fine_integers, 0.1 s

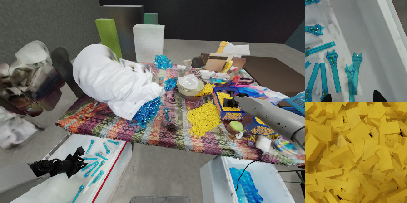R 753 -557 52, 52 -10 -85, -18 -98 1, 9. L 326 481 1, 35 -31 -88, -66 -75 0, 35. Base. Camera 161 59 715, 69 0 -72, 0 -100 0
75256,-55728,5217,29596,-2615,8409,876,32598,48119,89,27043,-10235,6759,3465,0,0,0

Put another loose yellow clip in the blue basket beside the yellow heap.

75476,-55520,5395,29605,-2599,8458,2150,32595,48123,84,27044,-10239,6759,3548,-1,0,-6
